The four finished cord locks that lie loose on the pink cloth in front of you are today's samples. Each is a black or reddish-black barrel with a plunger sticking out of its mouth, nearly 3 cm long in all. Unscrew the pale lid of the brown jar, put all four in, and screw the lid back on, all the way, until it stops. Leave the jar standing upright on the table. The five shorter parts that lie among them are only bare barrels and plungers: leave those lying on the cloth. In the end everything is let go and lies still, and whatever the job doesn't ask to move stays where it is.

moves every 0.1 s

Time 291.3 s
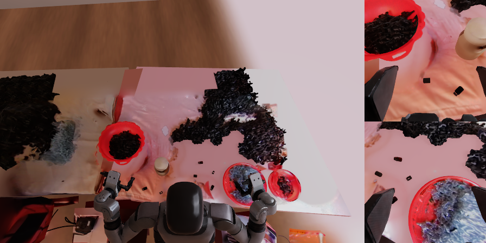C560 R567749326468558575593502538081e569749265 L434753331529557577594497466082e434752267

R494500502501498500500 L503501502499505501500
R487500503501496501500 L507502503498510503500
R469500507502491501500 L515504507495524507500
R455500511503488502500 L523506510492535511500
R442503514505484502500 L530508514490547514500e471461519
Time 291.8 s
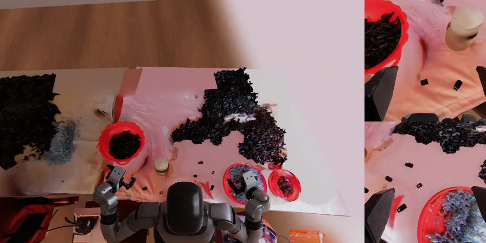C560 R557749330460554574589501546081e569751267 L440755333544566561579503439082e429746271

R434508514504481503500 L534510515489552515500e472454530
R427513513505477506500 L536510515489555514500
R427517514506477507500 L535510516490555514500
R433526514506478507500 L533512514493555516500
R437532514505479506500 L530515512495555517500e507474560
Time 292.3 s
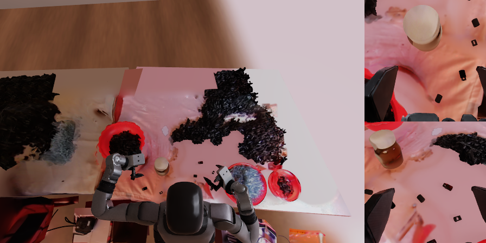C560 R529757335436546561570504571081e568752269 L457757341553584510505509400082e422727292

R441538513505480505500 L529519509498554518500e514488557
R440539512505480504500e489514521 L526523508500554521500
R441540510505480504500e486515526 L524525508503553522500
R440540509505479505500 L523521510505553522500
R441540509505479505500 L519517510506547519500
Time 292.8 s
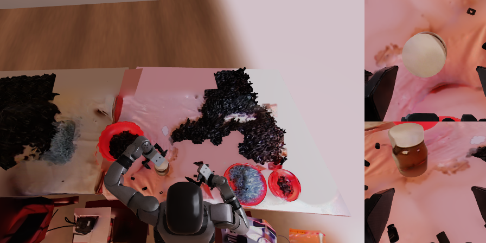C560 R505773342418536544548503587081e561759280 L471763346523596484428506431082e432721315

R441540508505479505500 L515512511506540516500
R446535507504482504500 L507510508506527510500
R450529506503484504500 L503508506506519505500
R463519504503488502500 L501502505505509501500
R473511502502492501500 L503497505504505499500e504488502
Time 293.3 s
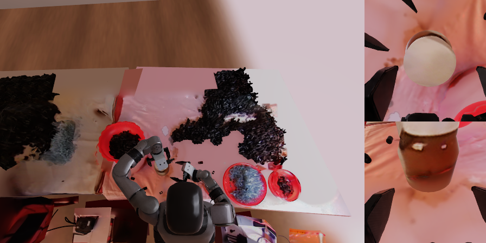C560 R486787346409531527528502596081e549763293 L472769347504599484408497460082e439719322

R484502499502495501500 L503494506503501499500e503487501
R491497500502497501500 L503495504
R494493500503498502500 L504496503
R495493501503498502500 L505494504502500498500
R495492501503498502500 L504493504502500498500
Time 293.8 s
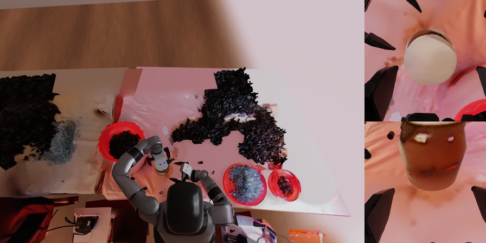C560 R484789345408531525527501596081e548763295 L472768347504599485408498461082e439717323

R495493501502498501500 L503495503
R495493501 L502497502
R496495500 L501499501
R498498500
hold
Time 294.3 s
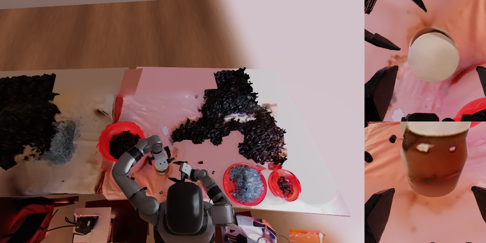C560 R483788345408530524525500597081e547763296 L472767348505599486408499461082e439717323

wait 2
R495499503 L501507502
R489497505 L501514503
R482500507 L500523502
R480504507 L498528500
R481508506 L497527498e502504502
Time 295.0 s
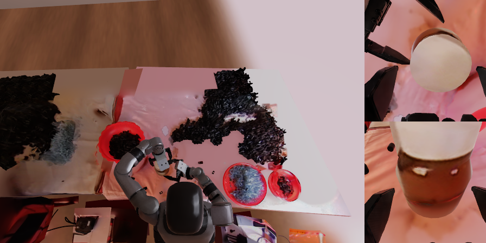C560 R476786348407529523525501597081e543763299 L474774349507599486408501461082e440719324

R485508505 L497524498e502502502
R492507502 L496516497
R497504501 L496509498
L496505498
L497504498
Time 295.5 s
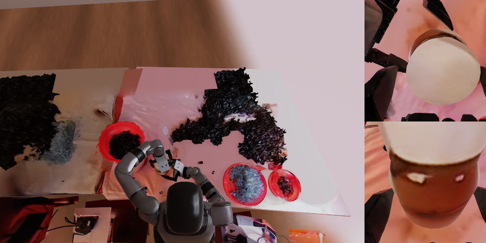C560 R473788349407530524525501597081e540762301 L474778348506599487408501461082e441719324

L497503498
L497503498
R500500500501500500474 L497503499500500501460
R500500500501500500474 L498502499500500501460
R500500500500500500479 L500501500500500500460
